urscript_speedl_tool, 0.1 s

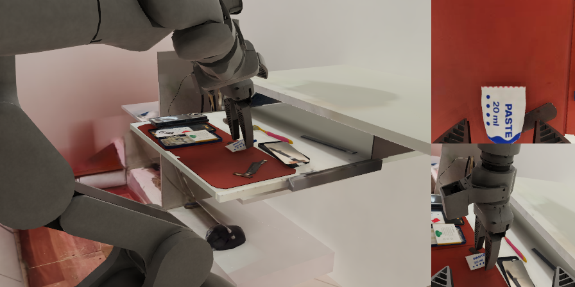R 42 165 845, 19 40 89, 95 -32 -6, 93. L 67 356 1077, 18 98 9, -43 0 90, 60. Camera 389, 0 33 95, 100 0 0

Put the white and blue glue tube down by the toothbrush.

speedl(in_tool([0.000, 0.000, 0.000, 0.00, 0.00, 0.00]), a=5) # right
rq_move(53) # right
speedl(in_tool([0.005, -0.002, 0.023, 0.00, 0.00, 0.00]), a=5) # left
rq_move(127) # left
